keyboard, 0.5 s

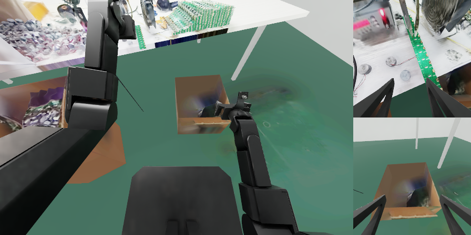R 249 437 334, 0 35 94, 100 1 0, 99. L -218 247 567, 1 70 72, 100 -1 0, 57. Base. Camera 289, 0 87 50, 100 0 0

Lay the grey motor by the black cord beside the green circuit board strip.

L> a8 r27 s25 i8 q1 z3
